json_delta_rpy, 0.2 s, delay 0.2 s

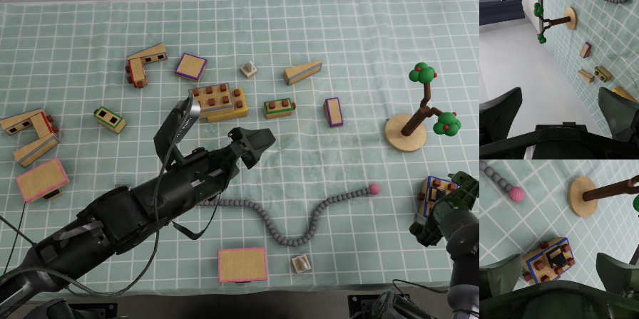R 212 -400 115, 58 -22 -78, 60 -53 59, 91. L 240 -31 300, 55 -70 -45, -10 48 -87, 100. Camera 3 -12 856, 38 -1 -93, -3 -100 0

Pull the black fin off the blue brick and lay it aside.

{"right": {"position": {"x": -2.6, "y": -4.2, "z": -4.5}, "rotation": {"roll": 4.7, "pitch": -0.2, "yaw": -6.4}, "grip": 0.90}, "left": {"position": {"x": 0.0, "y": -0.4, "z": -0.1}}}
